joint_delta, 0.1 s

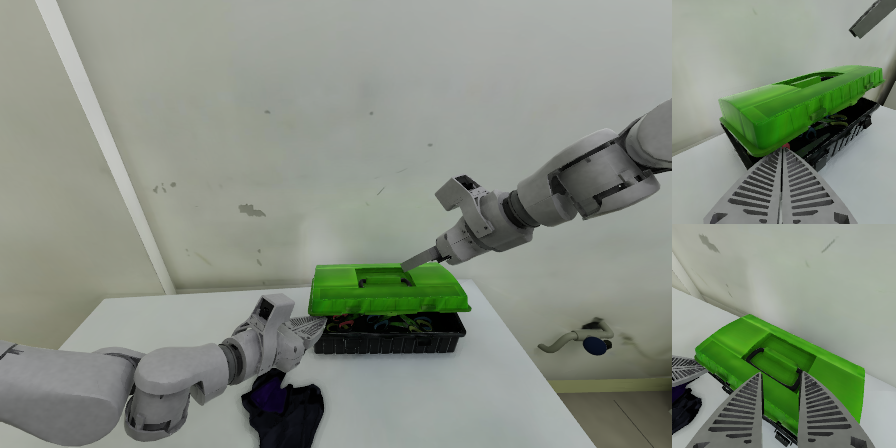R joints 95 -77 -144 -133 115 -41 -21, 512 -148 258, 51 36 -78, 56 -83 -2, 48. L joints -55 73 160 -139 -63 -13 33, 466 59 121, 69 -54 -48, -62 -78 -1, 0. Base. Camera 46 26 626, 86 0 -50, -1 -100 -1

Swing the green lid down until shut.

R504526501518546486479537 L524496497513522476504500 B500500500
